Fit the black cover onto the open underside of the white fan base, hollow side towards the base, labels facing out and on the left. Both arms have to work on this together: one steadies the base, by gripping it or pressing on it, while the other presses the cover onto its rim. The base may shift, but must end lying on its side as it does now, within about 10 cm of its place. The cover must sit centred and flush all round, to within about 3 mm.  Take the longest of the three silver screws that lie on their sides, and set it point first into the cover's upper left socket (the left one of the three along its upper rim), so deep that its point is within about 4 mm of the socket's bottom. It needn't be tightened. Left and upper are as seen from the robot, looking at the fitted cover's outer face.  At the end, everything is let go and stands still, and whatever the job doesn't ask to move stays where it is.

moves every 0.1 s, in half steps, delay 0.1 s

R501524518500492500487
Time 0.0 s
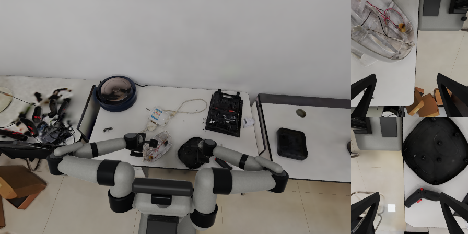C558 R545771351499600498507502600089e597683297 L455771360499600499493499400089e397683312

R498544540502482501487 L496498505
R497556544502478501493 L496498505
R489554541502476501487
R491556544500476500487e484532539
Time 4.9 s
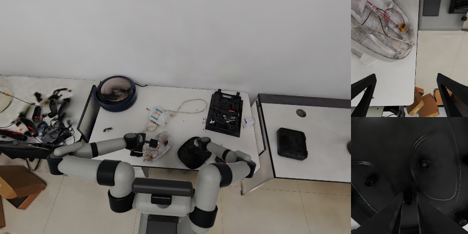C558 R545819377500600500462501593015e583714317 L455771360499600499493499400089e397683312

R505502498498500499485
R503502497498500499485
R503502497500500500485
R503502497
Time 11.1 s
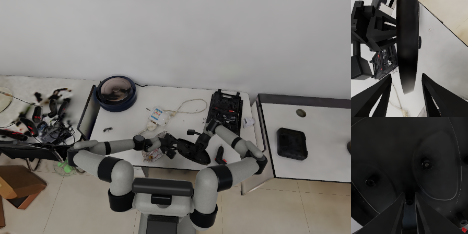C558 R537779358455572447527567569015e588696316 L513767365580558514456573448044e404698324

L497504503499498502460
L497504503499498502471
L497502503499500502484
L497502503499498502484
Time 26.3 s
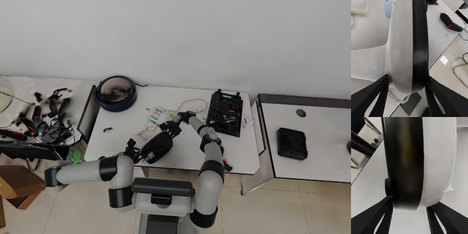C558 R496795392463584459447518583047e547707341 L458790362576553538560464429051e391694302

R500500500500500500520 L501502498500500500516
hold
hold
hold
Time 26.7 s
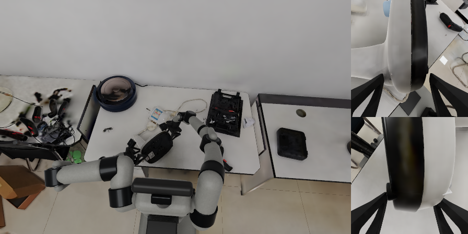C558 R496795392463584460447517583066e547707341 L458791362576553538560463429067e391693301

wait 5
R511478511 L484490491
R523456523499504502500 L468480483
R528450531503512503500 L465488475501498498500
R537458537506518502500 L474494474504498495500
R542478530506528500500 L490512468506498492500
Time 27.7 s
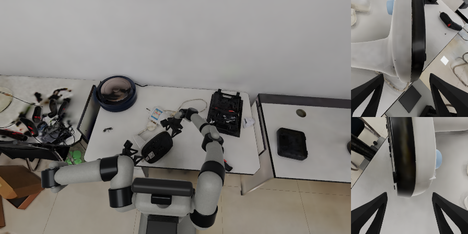C558 R499788396459583462452515586066e550704341 L454788359576550540561464429067e391691300

R540488528506534502500 L496528457506498490500
R541494526507538503495 L502540453506496490500
R544496529507540503495 L510542454507494488500
R542496528507540503493 L510526472504496491500
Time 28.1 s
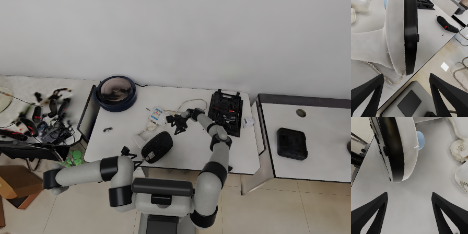C558 R506787401450583478475511596062e559701338 L453794352578542546561465429067e390695299

R542498528507540503500 L504514486
R541500526507540503495
R541500526507540503500 L500498504
R541504526507538505495 L500498504
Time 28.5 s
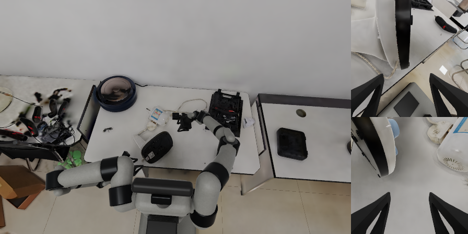C558 R514787407444583497503505600055e566700334 L453796349578542546561463430067e391699299

R541506526507538505500 L501498503
R543510522507540505495
R540508523507540505500
R539508525507540505495
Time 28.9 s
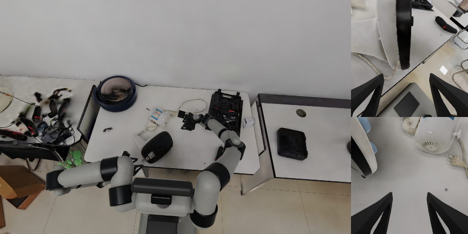C558 R521788412443581517529501596049e571701331 L453796349578542546561463430067e391699299

R539510525507540503500
R539512525507540503495
R539512525507540505500e520526484
R540514523507540505495e518530484
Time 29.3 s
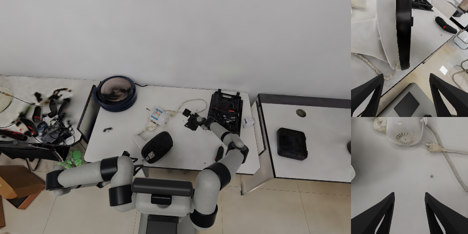C558 R529790418449578537555497584043e574704329 L453796349579542546561463430067e391699299

R539518521507540505500
R540524519505538504495
R539520521504538506500
R540518523507540505495
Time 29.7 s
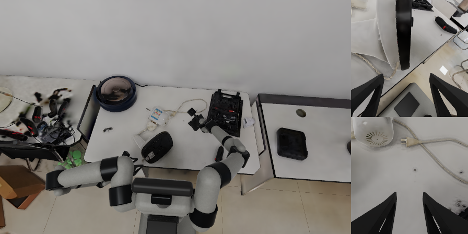C558 R536793422458574553575495566037e576709326 L453796349579542546561463430067e391699299

R542522524507540505500
R539526521505540504495
R536526522507540505500
R527522524508538508495
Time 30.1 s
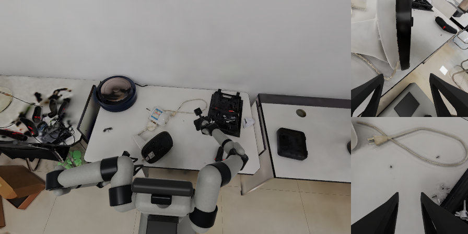C558 R546798427475570566591494541031e575715326 L453796349579542546561463430067e391699299

R531526524506538507500
R536530522507540505495
R532528522507540505500
R525528519506536507495
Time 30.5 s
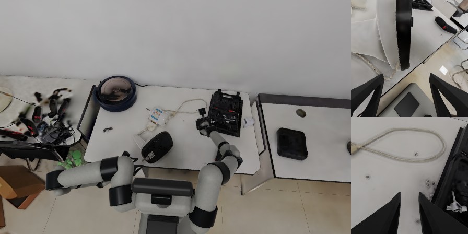C558 R554803432493566575599495514024e570722327 L453796349579542546561463430067e391699299

R518524518504530506500
R515520515505524504500
R505510509504512502500
R504510506502510501500
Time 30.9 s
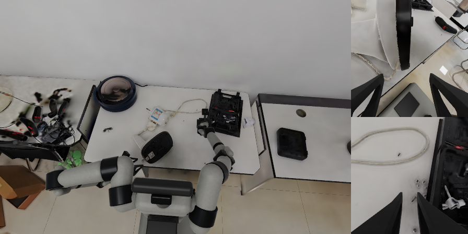C558 R558807434503564577600498498021e564726329 L453796349579542546561463430067e391699299

R511508509502512501500
R513508510503512499500
R506506507503510499500
R504506506502508501500
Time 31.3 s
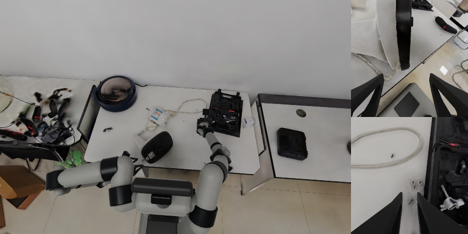C558 R560808436509563577599499490021e560727331 L453796349579542546561463430067e391699299

R504506506502508501500
R507504505502508501500
R502506505502506501500
R502504505
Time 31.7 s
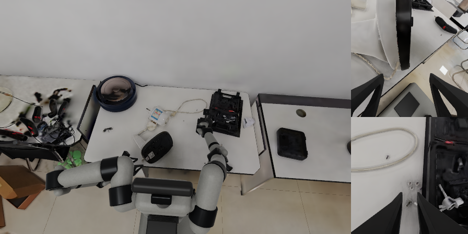C558 R562809437513562577599499484021e557728332 L453796349579542546561463430067e391699299

hold
R497498503
R497496503
R498496504
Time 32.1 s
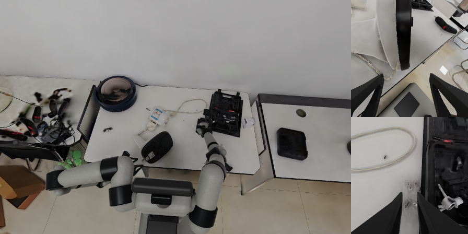C558 R562810437513562577599499484021e555728333 L453796349579542546561463430067e391699299

hold
R494510498502500501494
R492522494500500500494
R489528491
R489526491
R490516498
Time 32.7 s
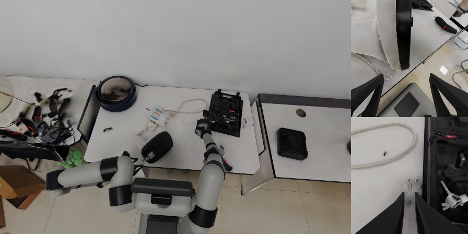C558 R561813436513562577599499484015e552729334 L453796349579542546561463430067e391699299

R493516497e475496513
R493514497e478494510
R492510499
R493508501
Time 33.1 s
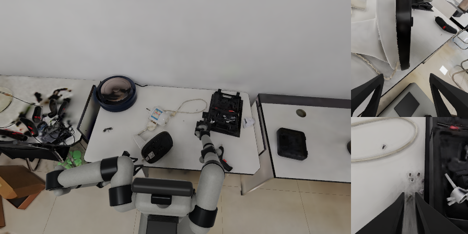C558 R561816435514562577599499484015e549729335 L453796349579542546561463430067e391699299

R493506501
R493514495
R495514496
R496508498
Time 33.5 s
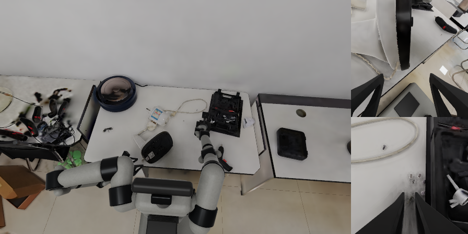C558 R561817436514562577599499484015e549731334 L453796349579542546561463430067e391699299

R492506499
R494504500
R495500502
R496502500e493494506
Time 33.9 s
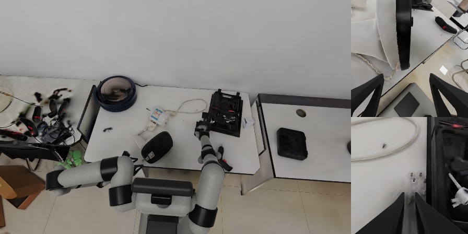C558 R561818435513562577599499484015e549732334 L453796349579542546561463430067e391699299

R496502500
R496502498
hold
hold
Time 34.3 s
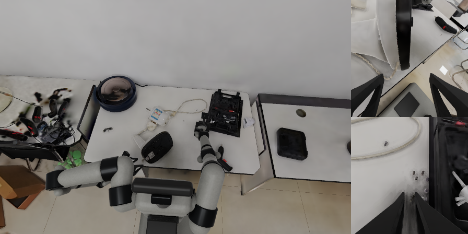C558 R559818435513562577599499485015e548732334 L453796349579542546561463430067e391699299

hold
hold
hold
hold
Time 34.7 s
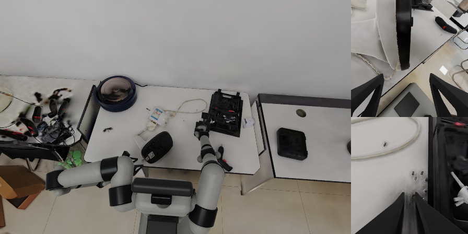C558 R560818435513562577599499484015e548732334 L453796349579542546561463430067e391699299

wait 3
R502502501
R506504502
R505506504
R499512502
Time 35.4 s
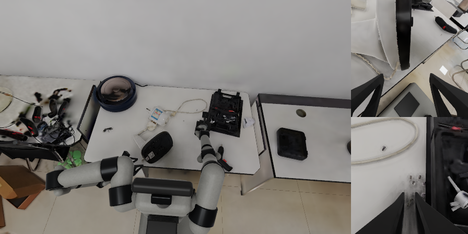C558 R562818437513562578599499483015e548733333 L453796349579542546561463430067e391699299

R495510502
R490508502
R493508501
R496508500
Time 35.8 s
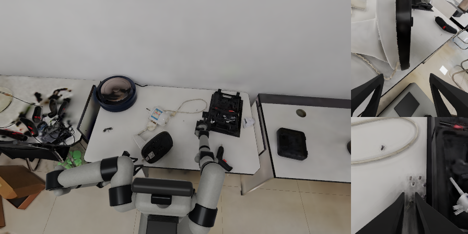C558 R561819437513562578599500484015e545737332 L453796349579542546561463430067e391699299

R494506498
R494504498
R503502497
R508502497
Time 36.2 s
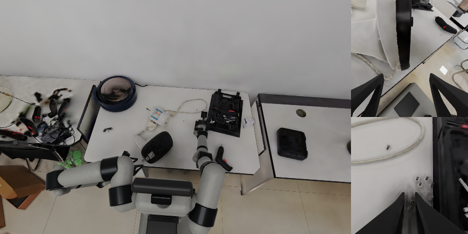C558 R559819438511562578599501485015e543737332 L453796349579542546561463430067e391699299

R506502496
R505502498
R505502498
R503502499
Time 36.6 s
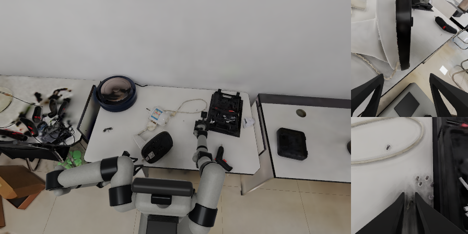C558 R560819438513562577599500484015e543737332 L453796349579542546561463430067e391699299

R496502500
hold
hold
hold
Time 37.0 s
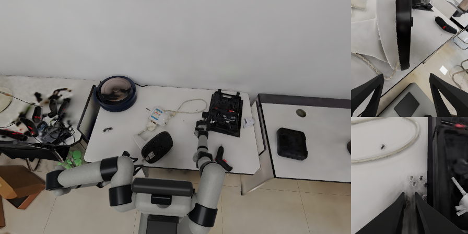C558 R561819437513562577599499484015e543738332 L453796349579542546561463430067e391699299

hold
hold
hold
R498502499500500500484
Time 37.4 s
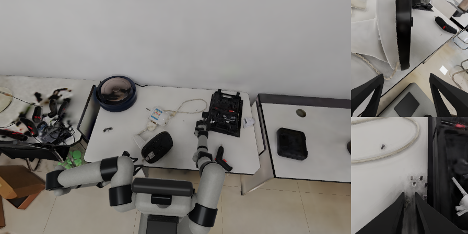C558 R561819437513562577599499484015e542738332 L453796349579542546561463430067e391699299

R498502499500500500484
R505502498
R505502498
R503502497
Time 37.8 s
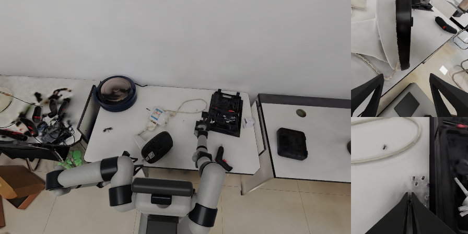C558 R560819438513562578599499484005e542738332 L453796349579542546561463430067e391699299

hold
hold
hold
R504498500
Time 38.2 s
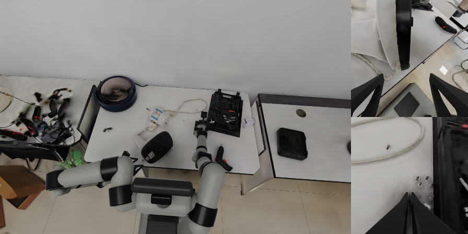C558 R559819438512562578599500485005e542738332 L453796349579542546561463430067e391699299

hold
hold
hold
hold
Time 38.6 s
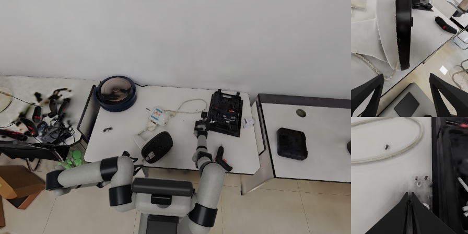C558 R559819438512562578599500485005e542738332 L453796349579542546561463430067e391699299

hold
hold
R498492499
R499484497
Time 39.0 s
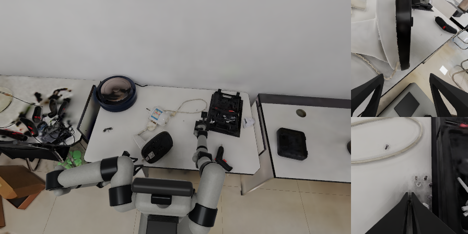C558 R558819437511562578599501485005e545738331 L453796349579542546561463430067e391699299

R510468487
R525450482e581538436
R516444472501492498496e581548419
R503452460501484498495
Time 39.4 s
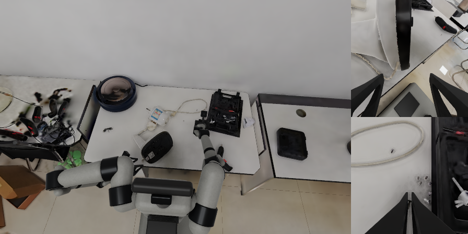C558 R558808436510560579599501487005e558740323 L453796349579542546561463430067e391699299

R493484445494472498495
R493490449497466497495
R490488457498462499495
R485490459498460499495e550492458
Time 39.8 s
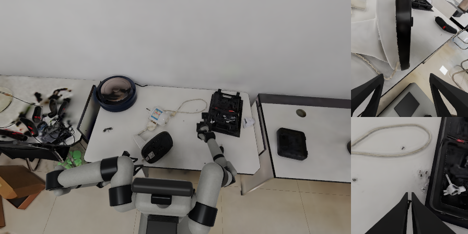C558 R556806426494562578600499508005e571741312 L453796349579542546561463430067e391699299

R483496458496458498495e543488464
R483498456497458497495
R486500455497460497495
R483498458499458497495
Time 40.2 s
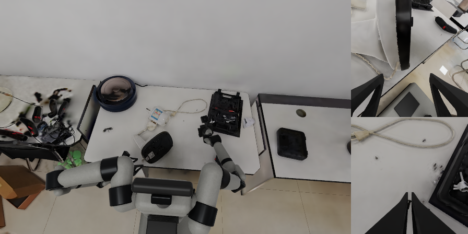C558 R553806417473565571594500535005e580738306 L453796349579542546561463430067e391699299

R482500460499458497495
R482502460499458497495
R482498464501458498495
R480500464501458498495
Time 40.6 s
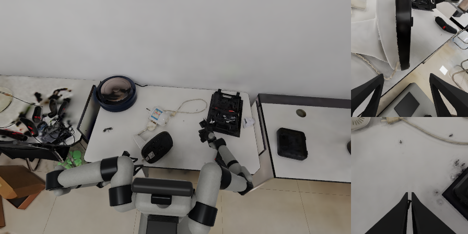C558 R549807408454566560580500560005e585733303 L453796349579542546561463430067e391699299

R482508460499458497495
R483514458497458497495
R485518459497458497495
R484516461499458497495
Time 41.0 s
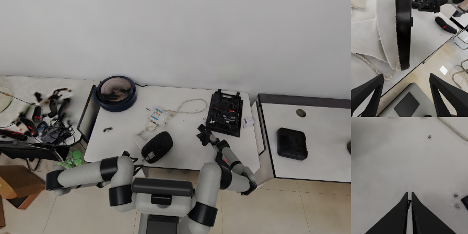C558 R546810400440567543559501581005e587731303 L453796349579542546561463430067e391699299

R488508478501474498495
R486512481501480498495
R484514480500478500495
R490518478498480499495
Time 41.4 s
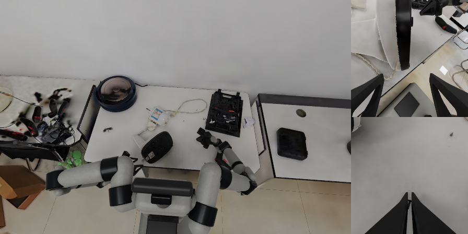C558 R546813394435569533545500589005e587731303 L453796349579542546561463430067e391699299

R485514489500486500496
R484514496500490500495
R486514496500492500496
R488508497
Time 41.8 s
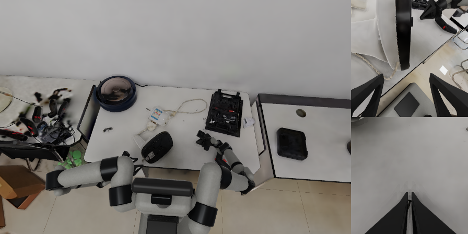C558 R545817392434569528540501592005e585732304 L453796349579542546561463430067e391699299

R491504501
R493506501
R493508501
R489508500
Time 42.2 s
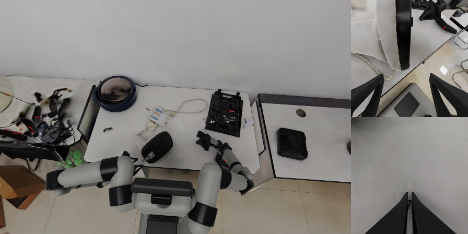C558 R545818393434569528539500592005e584733305 L453796349579542546561463430067e391699299

R489508500
R492504499
R494502500
R492500499
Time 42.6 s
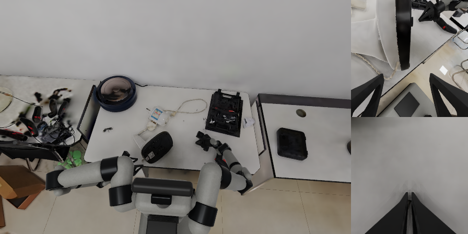C558 R545819392433569528539501592005e584734305 L453796349579542546561463430067e391699299

R494500500
R491498501
R491498501
R493498501
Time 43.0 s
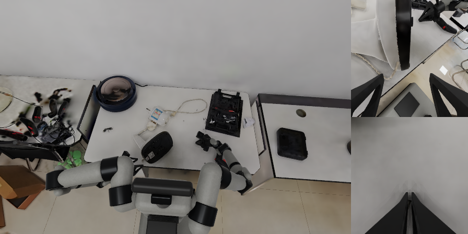C558 R545819392433569528539501592005e584734305 L453796349579542546561463430067e391699299

hold
hold
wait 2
R498500499500500500514
R500500500500500500514
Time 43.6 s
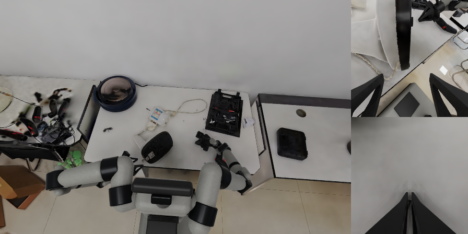C558 R544819393433569527538500592006e583734305 L453796349579542546561463430067e391699299

R501500498500500500511
hold
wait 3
R499492502
R500484500
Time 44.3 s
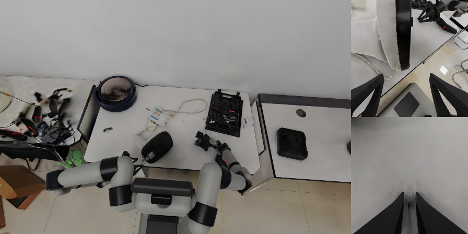C558 R543819393433569527538500593017e584734305 L453796349579542546561463430067e391699299

R499478502
R507480499
R508488501491506485500
R505496504484508470500
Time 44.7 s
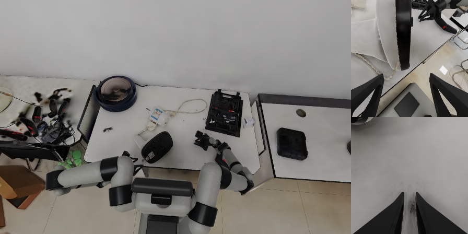C558 R543816391435572525539502592017e585731305 L453796349579542546561463430067e391699299

R501494509484508465500
R505492513487506464500
R506496511485506463500
R498496510484506465500
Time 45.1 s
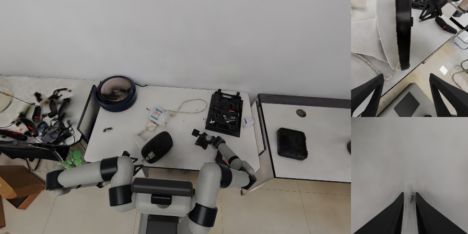C558 R545818391457589517544504590017e585726310 L453796349579542546561463430067e391699299

R491492511486506466500
R495490513487506464500
R497492512485506463500
R497494512484508465500
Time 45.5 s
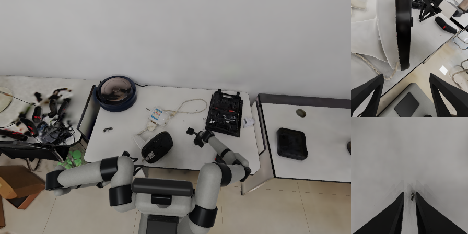C558 R545817392482598507549503587017e578724319 L453796349579542546561463430067e391699299

R496496509482508464500
R492496508482506464500
R489496506484504470500
R490494509487504473500
